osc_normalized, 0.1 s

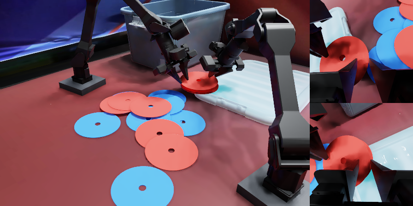R 355 3 75, 5 52 -85, 92 -35 -16, 26. L 241 67 73, 4 -61 -80, -94 25 -24, 27. Camera -516 -527 499, 62 62 -49, 71 -71 0

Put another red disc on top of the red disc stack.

[0.015, -0.004, -0.026, 0.000, 0.000, 0.000, 0.40, 0.014, 0.003, -0.026, -0.002, -0.002, 0.004, 0.41]
